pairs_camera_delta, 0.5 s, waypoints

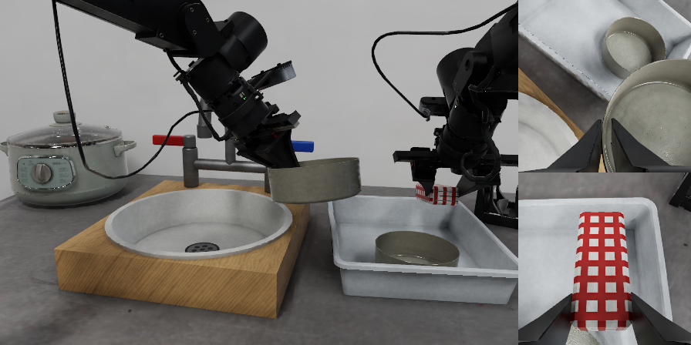R 285 29 674, 8 62 78, 99 5 -13, 42. L 45 -2 598, 63 70 34, 49 -1 -87, 7. Camera 311, 0 -97 -26

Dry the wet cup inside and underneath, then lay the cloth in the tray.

R: position x=+7 y=+2 z=+5 rotation rx=+0.0 ry=+1.6 rz=-0.1 grip=-42 | L: position x=+15 y=+2 z=+2 rotation rx=+5.4 ry=+3.8 rz=+3.9 grip=-7
